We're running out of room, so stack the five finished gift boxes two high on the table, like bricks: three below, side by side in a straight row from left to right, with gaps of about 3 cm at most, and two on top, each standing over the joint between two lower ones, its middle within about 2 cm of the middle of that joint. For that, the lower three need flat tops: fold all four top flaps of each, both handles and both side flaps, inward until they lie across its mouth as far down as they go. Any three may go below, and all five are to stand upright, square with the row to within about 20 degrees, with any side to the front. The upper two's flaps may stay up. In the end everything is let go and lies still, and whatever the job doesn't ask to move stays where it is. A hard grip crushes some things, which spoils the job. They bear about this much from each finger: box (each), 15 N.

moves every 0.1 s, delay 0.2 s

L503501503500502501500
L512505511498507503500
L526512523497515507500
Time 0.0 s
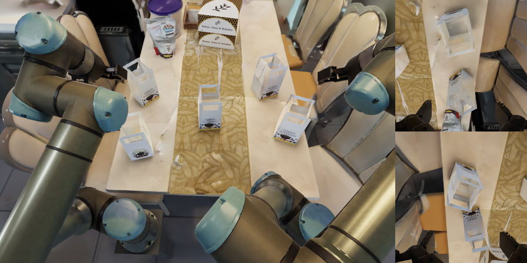C558 R603631380500587548400498503088 L428629384502587550400500503087

L542519535495524511500
L557525542494531514500
L569532544493536516500
L580539542493540518500
L588544538493543518500
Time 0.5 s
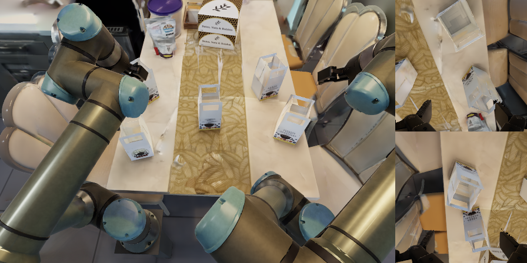C558 R603631380500587548400498503088 L448638398504591542409485539087

L593548532493544518500
L593551524493543517500
L589551515494540517500
L582548507495537515500
L569542502496531512500
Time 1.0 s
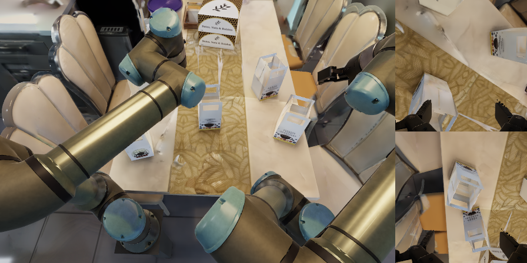C558 R603631380500587548400498503088 L489660409502595531460472587087

L553533499497524509500
L533521499498515506500
L515509499500507503500
L504502500
hold
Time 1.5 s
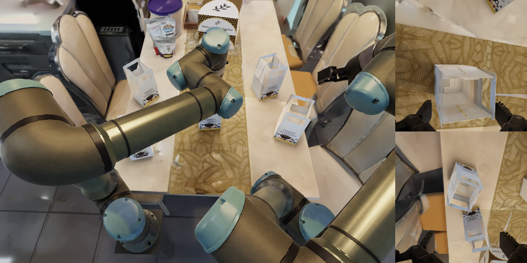C558 R603631380500587548400498503088 L511673408499596527496473596087

hold
hold
L499506500
L499512501
L499517501
L499518501
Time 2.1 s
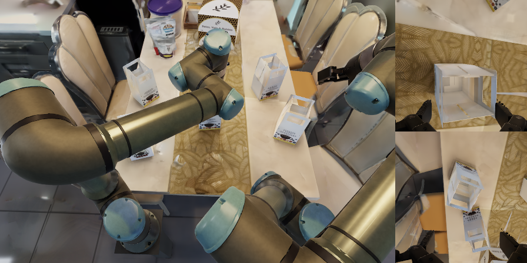C558 R603631380500587548400498503088 L511675408499596528496472596087

L498518500
L499513500
L499507506
L499502512
L498501517
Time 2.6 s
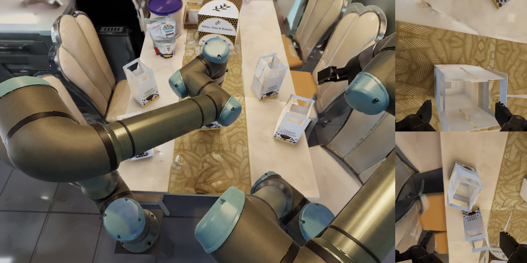C558 R603631380500587548400498503088 L510681409499596528496472596087

L498501517
L498501517
L499501517
L499500514
L500507508493499499500
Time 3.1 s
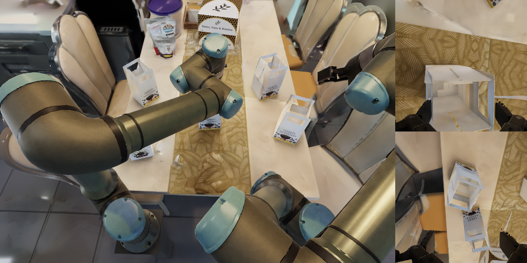C558 R603631380500587548400498503088 L510681416499596528496472596087

L500512503487499499500
L500515502485499499500
L500510501484500499460
L500507501481500498460
L500504501486500498460
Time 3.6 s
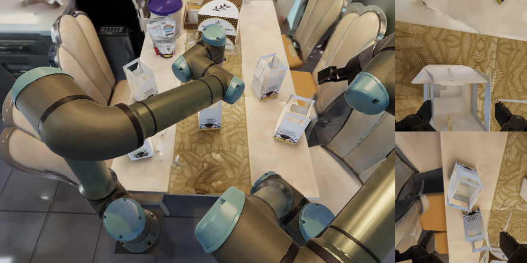C558 R603631380500587548400498503088 L510685418499599512495488599086

L499504501494500499460
L499502501500500500467
L500501502500500500473
L500501502500500500487
L500502502
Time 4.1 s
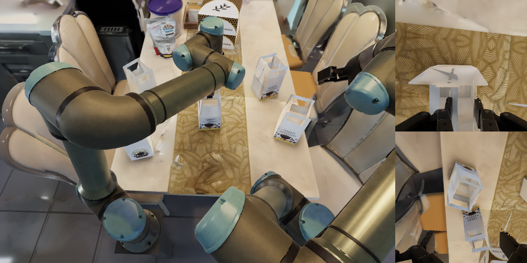C558 R603631380500587548400498503088 L510685419500600500494500600019

L499506506
L499510509
L499512511
L499513510
L499514509
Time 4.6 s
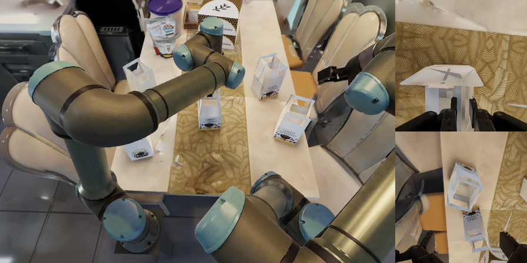C558 R603631380500587548400498503088 L510689422500600500494500600019

L499516509
L499516508
L498515507
L499504504
L499493501
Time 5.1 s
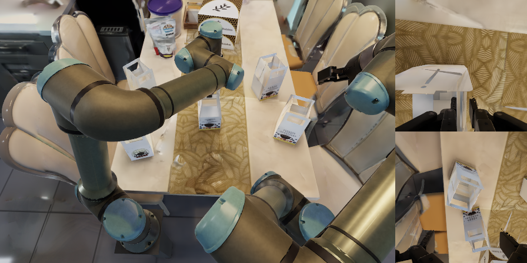C558 R603631380500587548400498503088 L510694425500600500494500600019

L500485500
L500482500
L500482500
L500484500
L501486496
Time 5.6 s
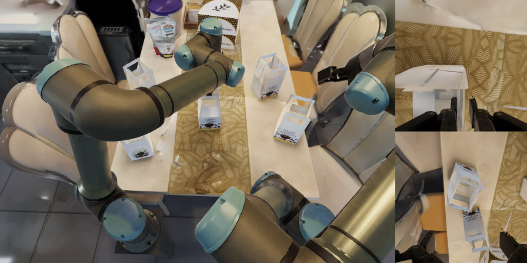C558 R603631380500587548400498503088 L509688425500600500494500600019

L501488491
L501489489
L501494487
L501498485
L501500483
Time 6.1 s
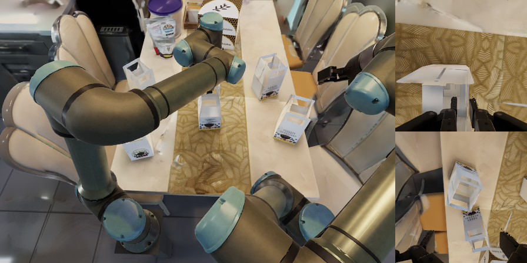C558 R603631380500587548400498503088 L510684422500600500494500600019

L501500483
L502500484
L502500486
L502502487
L501504486
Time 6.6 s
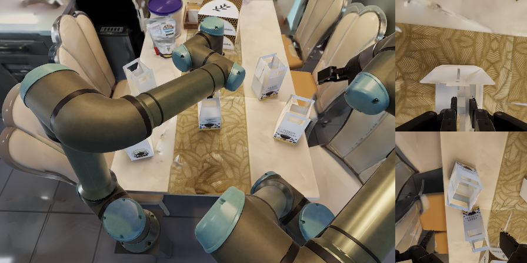C558 R603631380500587548400498503088 L510684414500600500494500600019

L501505484
L501504486
L502507488
L502510489
L501512489
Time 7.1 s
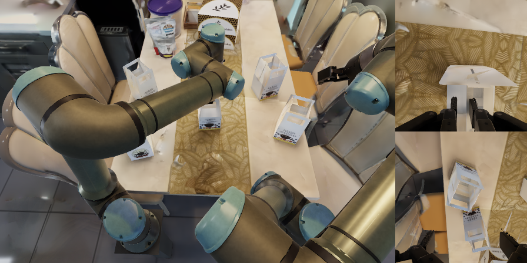C558 R603631380500587548400498503088 L510686408500600500494500600019

L501512490
L501513491
L501514491
L500513492
L500514495
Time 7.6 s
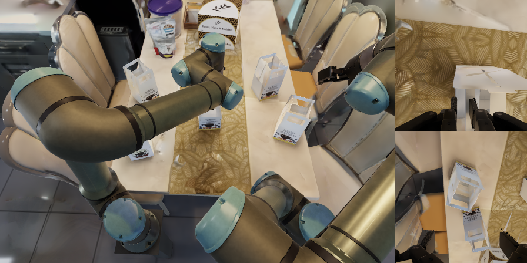C558 R603631380500587548400498503088 L510692404500600500494500600019

L501514497
L501516497
L502506500
L502495503
L503486506
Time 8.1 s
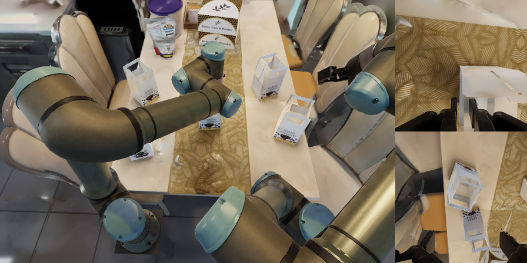C558 R603631380500587548400498503088 L511698402500600500494500600019

L503485506
L503485506
L503485506
L503486506
L504485507
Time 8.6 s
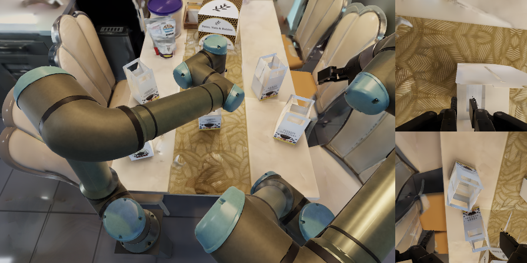C558 R603631380500587548400498503088 L512691404500600500494500600019

L503485507
L503485506
L503486506
L503486506
L503486506
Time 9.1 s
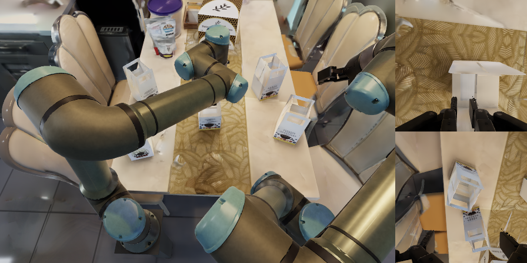C558 R603631380500587548400498503088 L514684407500600500494500600019

L503486506
L503486506
L503486507
L503486507
L502492505
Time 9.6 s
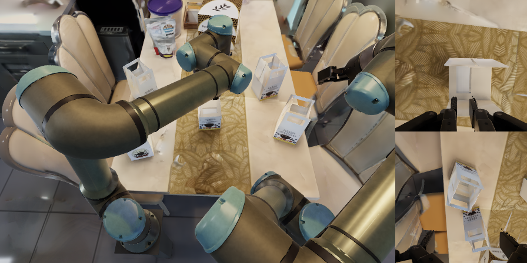C558 R603631380500587548400498503088 L516677410500600500494500600019

L501497502
hold
hold
L505501503
L510500506
L515500508
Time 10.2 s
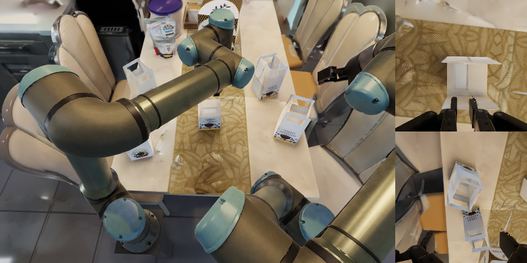C558 R603631380500587548400498503088 L516675411500600500494500600019

L515499507
L516500507
L515500507
L511500506
L508505503
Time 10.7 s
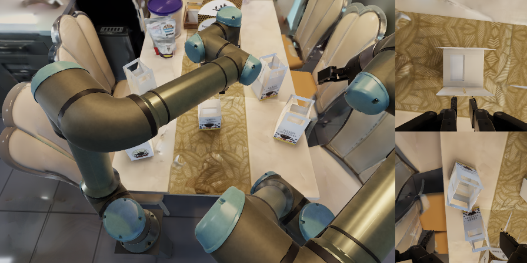C558 R603631380500587548400498503088 L523675414500600500494500600019

L508510501
L509515500
L509515500
L507514500
L500512500
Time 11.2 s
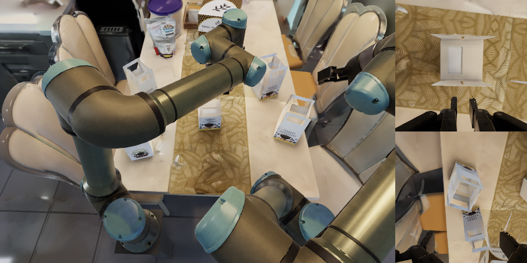C558 R603631380500587548400498503088 L527679415500600500494500600019

L492511499
L487511498
L486509499
L486509499
L487508499
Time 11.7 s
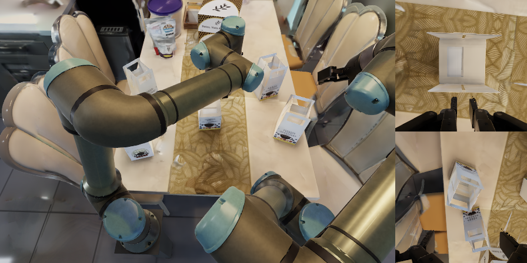C558 R603631380500587548400498503088 L524684415500600500494500600019

L488509498
L488509498
L487509499
L486509499
L486509499
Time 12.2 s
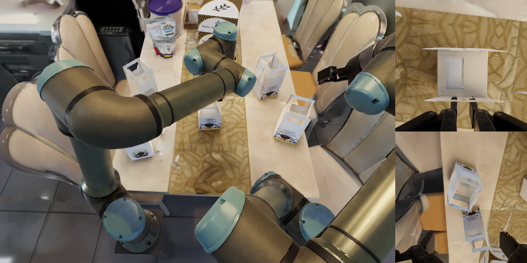C558 R603631380500587548400498503088 L519688414500600500494500600019

L487509498
L488508499
L487509499
L487509499
L486510498
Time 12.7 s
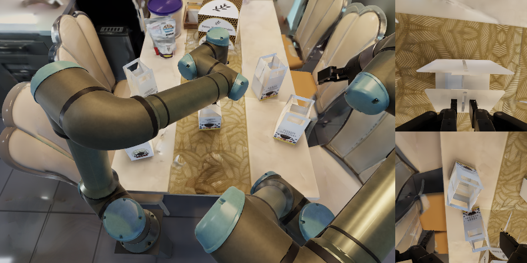C558 R603631380500587548400498503088 L513693414500600500494500600019

L487509498
L486509499
L488508499
L491499499
L496490499
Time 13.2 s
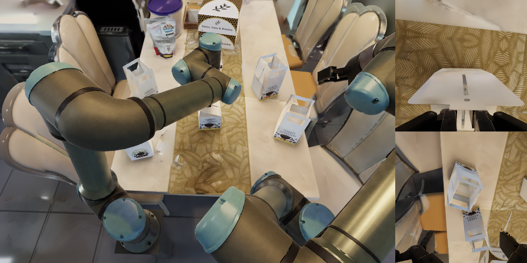C558 R603631380500587548400498503088 L507697414500600500494500600019

L498482500
L498482500
L498482500
L498482500
L498482500
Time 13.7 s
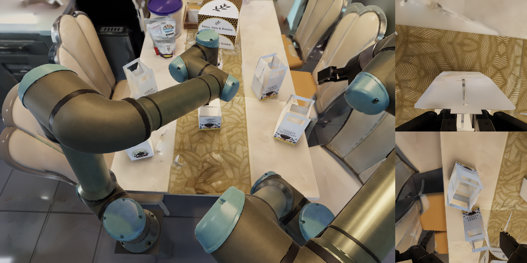C558 R603631380500587548400498503088 L506692413500600500494500600019

L498484500
L498485500
L498484500
L498482500
L498482500
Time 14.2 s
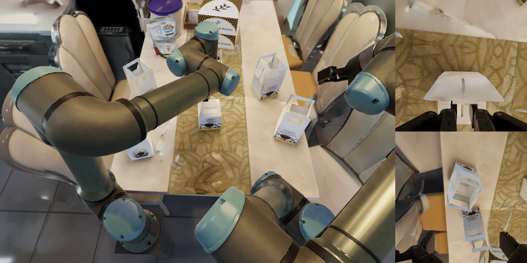C558 R603631380500587548400498503088 L505685413500600500494500600019

L498482500
L498482500
L498481500
L498484500
L493490499
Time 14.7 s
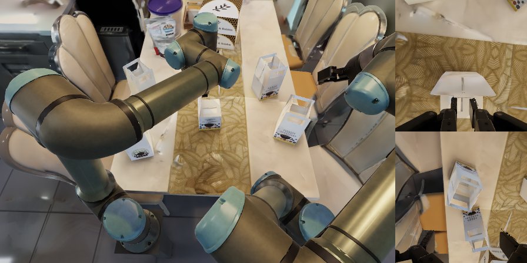C558 R603631380500587548400498503088 L504678413500600500494500600019

L488496499
L483498499
L483499498
L483498498
L484498498
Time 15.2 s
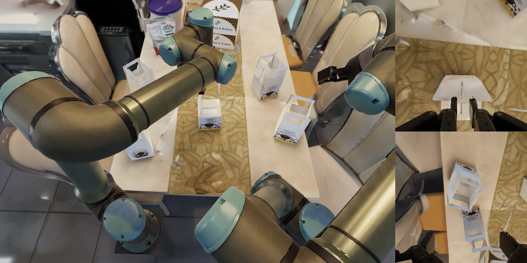C558 R603631380500587548400498503088 L499675413500600500494500600019

L486504499
L489510498
L491514499
L492513499
L492512499
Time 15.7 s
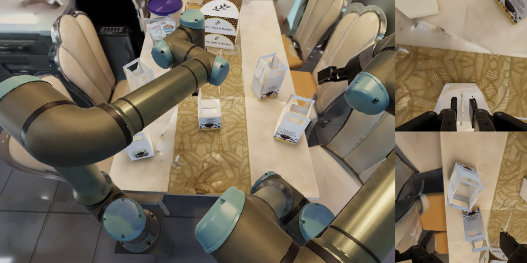C558 R603631380500587548400498503088 L493678413500600500494500600019

L500511500
L506511501
L512511501
L512512500
L512512500
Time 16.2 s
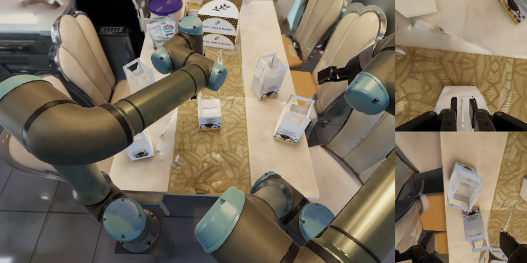C558 R603631380500587548400498503088 L494683413500600500494500600019

L512513501
L512512501
L513512501
L512512500
L512513500
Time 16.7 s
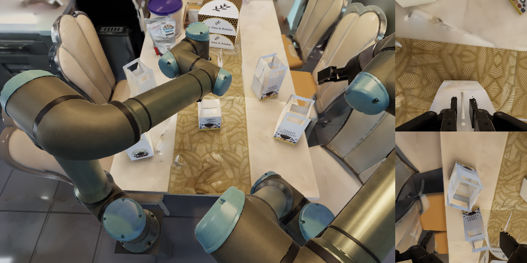C558 R603631380500587548400498503088 L499688413500600500494500600019

L512512500
L512512501
L512512501
L512513501
L512513501
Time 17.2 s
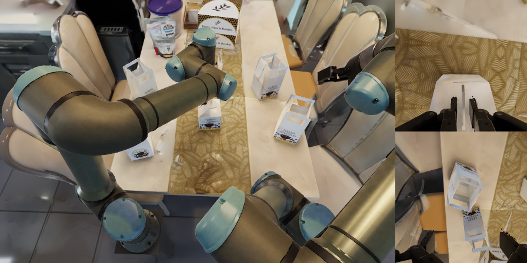C558 R603631380500587548400498503088 L505693414500600500494500600019

L512512501
L511511500
L508508500
L505508500
L503510500
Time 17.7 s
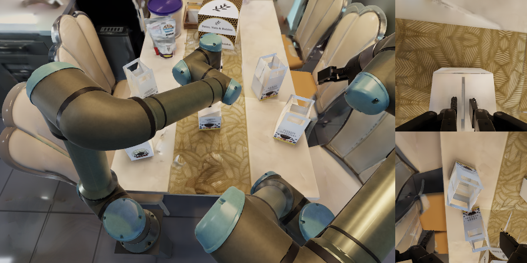C558 R603631380500587548400498503088 L510698414500600500494500600019

L503512500
L502511500
L501501499500500500540
L500491499500500500540
L500483499500500500540
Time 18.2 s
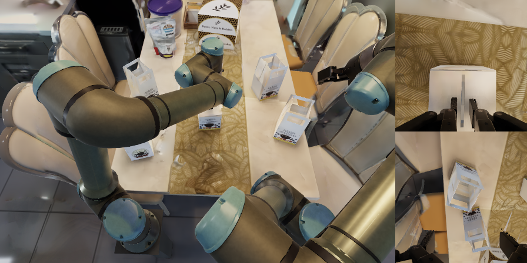C558 R603631380500587548400498503088 L511702414500600500494500600021

L501481500500500500540
L501482500500500500539
L501488500500500500526
L500494500500500500513
hold
